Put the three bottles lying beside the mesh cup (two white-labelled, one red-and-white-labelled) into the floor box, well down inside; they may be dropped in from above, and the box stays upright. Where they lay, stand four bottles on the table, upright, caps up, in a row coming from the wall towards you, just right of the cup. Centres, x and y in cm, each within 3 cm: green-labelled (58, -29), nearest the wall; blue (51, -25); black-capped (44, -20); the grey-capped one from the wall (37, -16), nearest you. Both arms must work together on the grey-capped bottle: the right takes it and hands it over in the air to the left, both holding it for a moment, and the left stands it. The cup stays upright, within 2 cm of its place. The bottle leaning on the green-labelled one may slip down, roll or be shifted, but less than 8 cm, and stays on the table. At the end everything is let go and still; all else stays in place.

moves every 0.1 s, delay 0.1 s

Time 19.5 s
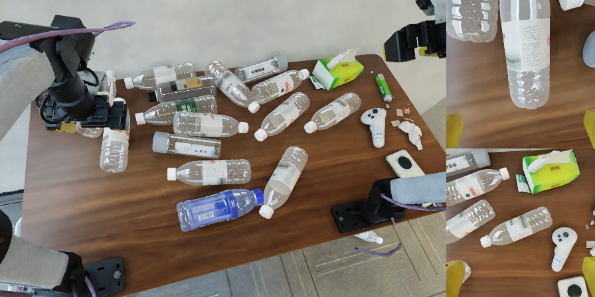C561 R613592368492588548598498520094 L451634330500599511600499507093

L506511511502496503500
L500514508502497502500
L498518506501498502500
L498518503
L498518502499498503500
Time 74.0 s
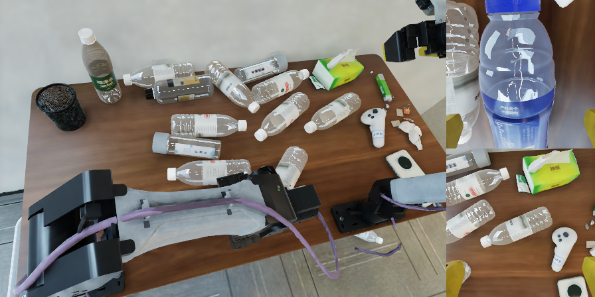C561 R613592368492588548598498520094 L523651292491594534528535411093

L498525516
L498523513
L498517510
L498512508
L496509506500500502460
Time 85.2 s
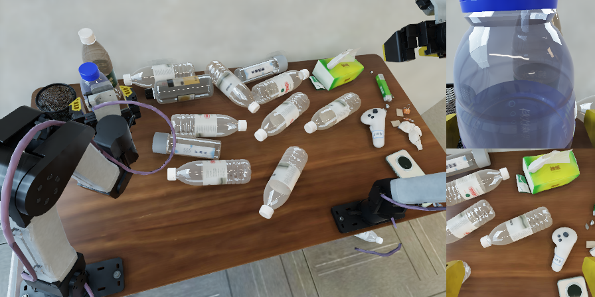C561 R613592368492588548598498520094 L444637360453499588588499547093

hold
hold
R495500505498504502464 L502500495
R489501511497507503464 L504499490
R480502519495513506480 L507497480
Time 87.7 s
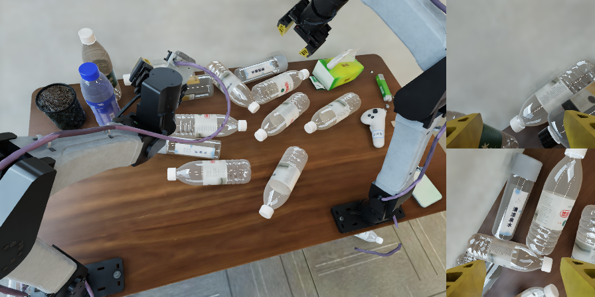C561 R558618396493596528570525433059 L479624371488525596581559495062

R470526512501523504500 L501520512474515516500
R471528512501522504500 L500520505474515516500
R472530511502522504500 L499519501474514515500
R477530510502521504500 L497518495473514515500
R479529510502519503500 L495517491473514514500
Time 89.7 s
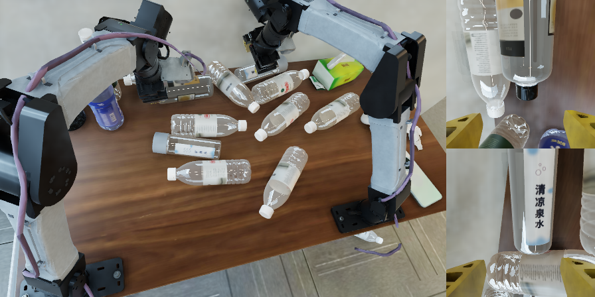C561 R540640402492595531540532414059 L472639369501588547526545415062

R506510500499502496500 L494514498497499500500
R506509500499502496500 L494513498497499500500
R506510500499502496500 L494513498497499500500
R506510500499502495500 L494511498497499500500
R506509500499502496500 L495509497497499500500
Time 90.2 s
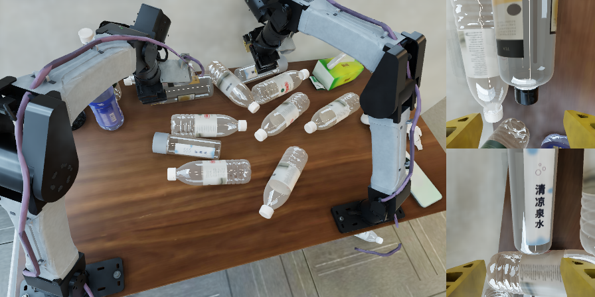C561 R540640402492595531540532414059 L471642371501588547526545415062

R506509500499502496500 L495508495497499500500
R506509501499502496500 L496507494497499500500
R506510500499501496500 L496507494496499501500
R506509500499501495500 L496505495497499501500
R506510500499501496500 L496505495497499500500
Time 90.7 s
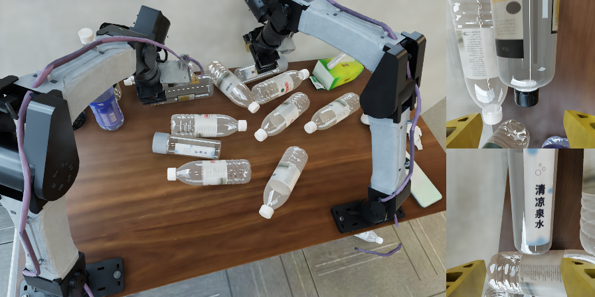C561 R540640402492595532540532414059 L471643371501588547526545414062

R506509500499502496500 L496504495497499500500
R506510501499502496500 L496504495497499500500
R506509500499502496500 L496504495497499500500
R506509500499501496500 L496504495497499500500
R506509500499501496500 L496504495497499501500
R506509500499501496500 L496504495497499501500
R506509500499502496500 L496504495497499501500
R505509500499501496500 L496504495497499501500
R505509500499501496500 L496504495497499501500
R505509500499501496500 L497504495
R505508500499501496500 L498502497
R505508500499501496500 L499501498
R504506500500501497500
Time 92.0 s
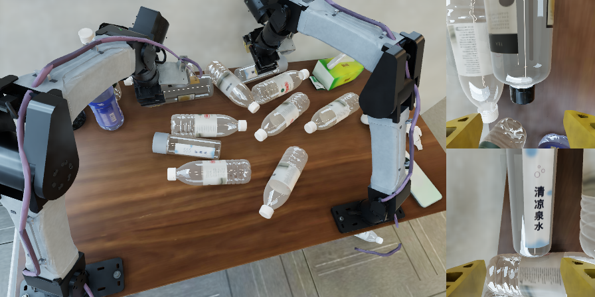C561 R540642402494595531540531414059 L470644370500590545526543413062

R503504501
R503503500
R504503500
R504503499
R504503499
R503503499
R504503500
R503502500
R503502500
R503502500
R503502500
R502510503 L498507503
R501518506499500498500 L496514506
R500528510 L492526512
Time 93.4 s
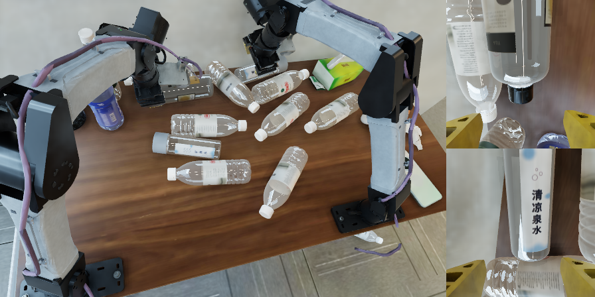C561 R540643402494595532540531414059 L470645370500590544526542413062

R499537511499499497500 L489534516501501500500
R500537511 L490535518
R501533510 L493531518503503499500
R502527509 L498520517504504498500
R503523509 L501514515504504498500
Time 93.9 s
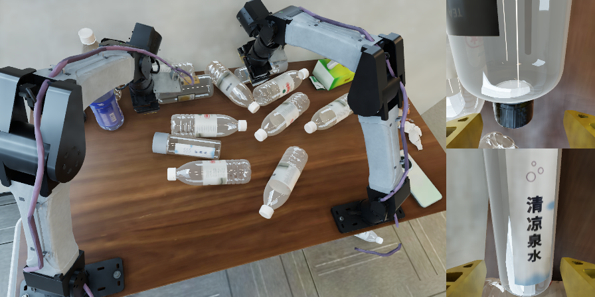C561 R539655404496595530541529414059 L464659373498591541528540413062

R503519508 L502508512504504498500
R503516507 L503505509503504498500
R503513506 L503503506503503499460
R504511504 L503502504502503499460
R505510504500499498460 L503502503501503499460
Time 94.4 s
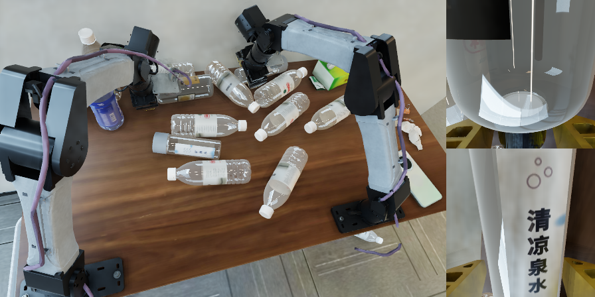C561 R538660406495595531541530414059 L464661376499590544527542414031

R505510503499499498460 L503502503501503499470
R505510503499499498460 L503502502501503499470
R505510503499499498460 L503502502501503499470
R505511503499499498460 L502495501500503500490
R505511504 L501489499500503502490
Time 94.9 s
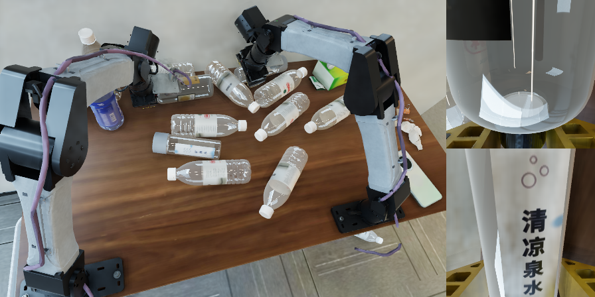C561 R538660406495595531541530414049 L464661376499590544527542414031

R504505503 L499476497499503505490
R503498503500500499490 L497464495498503508490
R504487501 L500452493500503512490
R504477500 L504445492502504515490
R505464496 L507441487503505517490
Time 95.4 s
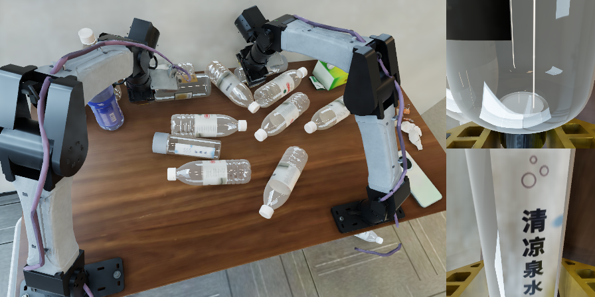C561 R539659406496595530541529414049 L461655375490591540523541412031

R506454492 L508435485505505517490
R508447484 L504432483506505517490
R507438480 L499432482507505518490
R505445486504500502490 L496434481507505518490
R502460491503500502490 L496436480506505518490
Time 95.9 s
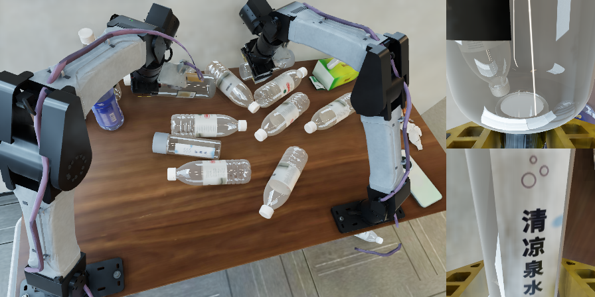C561 R541647402496596529541528413049 L464638369474587542509546411031

R501477495 L496436479506505518490
R501486497 L495436477506506518490
R500486498 L493437474505506518490
R500486499 L491438472505506518490
R500486499 L490439471505506519490
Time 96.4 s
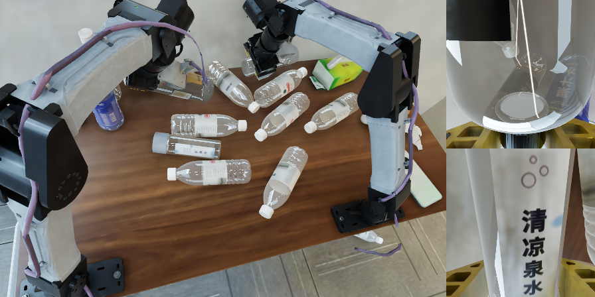C561 R542645401496596529542528413049 L463623363462580546495548412031

R499486499 L488441469504506520490
R499486499 L486444467503506521490
R499486499503501501490 L484445465503506522490
R499486499 L481448463502506524490
R499486499 L479451461501506526490
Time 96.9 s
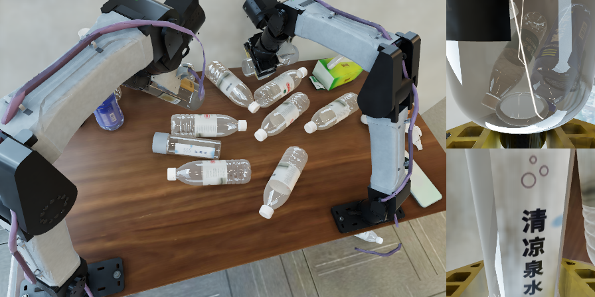C561 R542645401496596529541528413049 L460608353448570550478546414031

R499486499 L476461461499505528490
R500486500 L474469462498505530490
R500485500 L473477467497504531490
R500486500 L473481471498504532490
R500486500 L474487479499503532490
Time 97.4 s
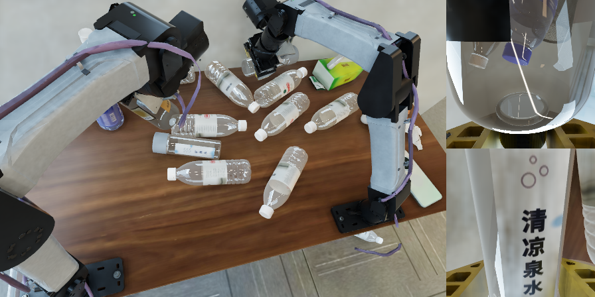C561 R542645401496596529541528413049 L452599340430551550460530414031

R500486500 L476492484499503532490
R500486500 L480500491500503531490
R500486500 L485504495501504529490
R499486499 L491499498503504522490
R499486499 L495497502504504518490
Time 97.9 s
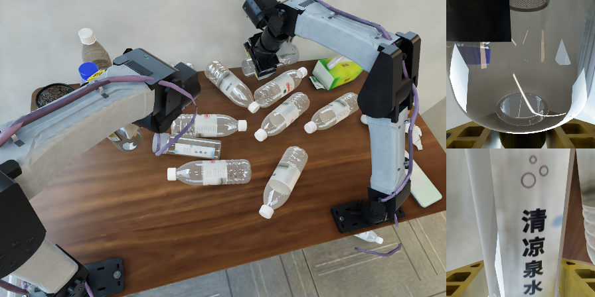C561 R542644401497595530541529413049 L444606335418530549451508413031

R499489499 L498496505505503515490
R500492500 L499501505503503515490
R500494500 L500502505502503513490
R500494500 L499500503502503511490
R500494500 L500498502503502508490
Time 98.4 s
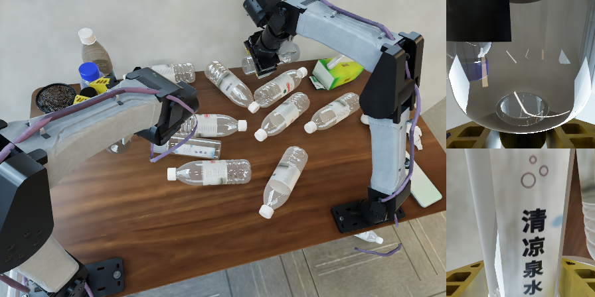C561 R541643400496595531541530414049 L444609336416520551449504414031

R500494500 L500498502502502507490
R500494501 L500500501501502506490
R500495501 L499500500501502506490
R499496501 L499498500501501506490
R499497501 L499494500501501505490
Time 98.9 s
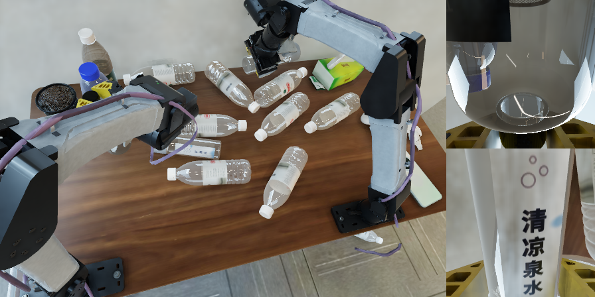C561 R542642400496595531541530414049 L444612337416517552448504414031

R500498501 L499492500501501505490
R499498501 L499490499501502505490
R499498501 L499489499501502505490
R499498501 L499489499501502505490
R499498501 L498489499500502505490
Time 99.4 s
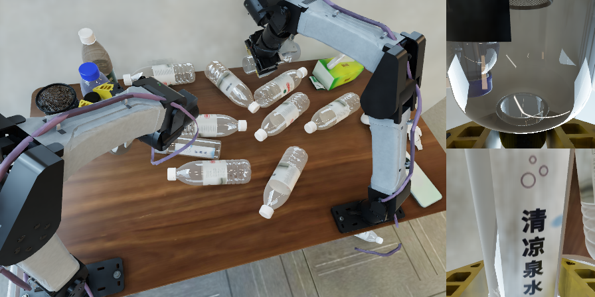C561 R542642400496595531541530414049 L444613337416517551448505414031

R499498501 L498489498500502505490
R499498501 L498488498501501505490
L498487498501501505490
L498486498501501505490
L499487499501501505490
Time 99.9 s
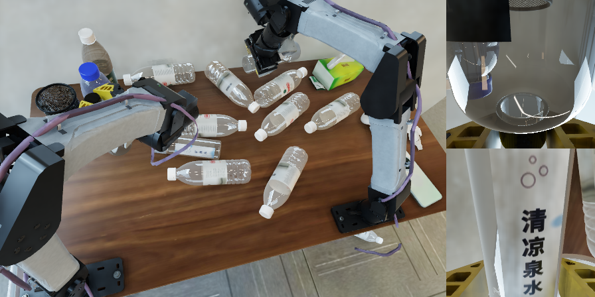C561 R541641401496595532541530414049 L444614337416517551448504414031

L499487499501502505490
L499487500501502505490
L499487500501502505490
L499487499501502505490
L499487499501501505490
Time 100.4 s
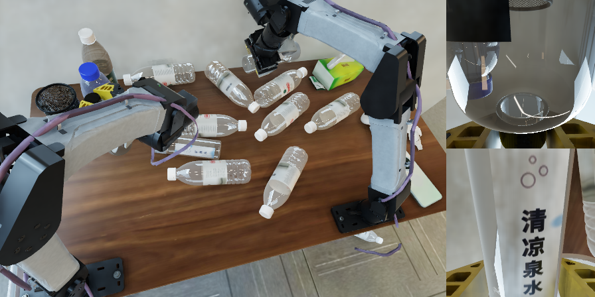C561 R541641401496595532541530414049 L444614337416517552448504414031

L498487498501501505490
L497487498500502506490
L496489499500502507490
L496489499500502508490
L495488498500502508490
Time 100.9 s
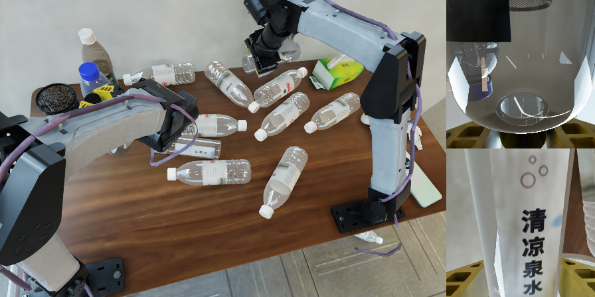C561 R541641401496595532541530414049 L444614337416517551448502415031

L496487498501502508490
L496487498501502508490
L497487498501502508490
L497489498501502507490
L497491498501502506490
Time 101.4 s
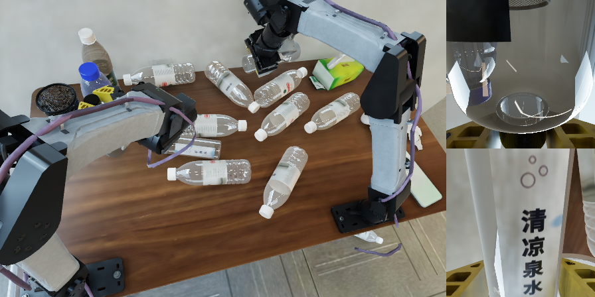C561 R541641401496595532541530414049 L443615337416514552447499415031

L498492498501502506490
L498491499502502505490
L498490498502501504490
L498490498502501504540
L498490498502501504540
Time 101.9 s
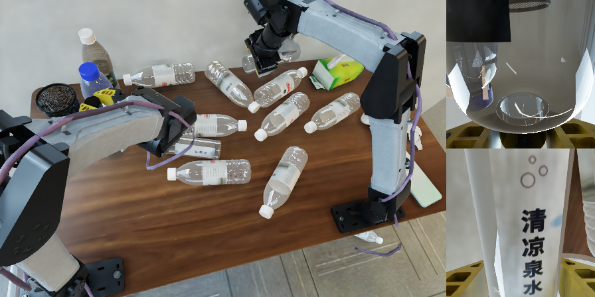C561 R541641401496595532541530414049 L443616337416513553447498415033

L498493498502501503533
L498495498502500501500
L498498498502500500500
L498500498502500499500
L499502498
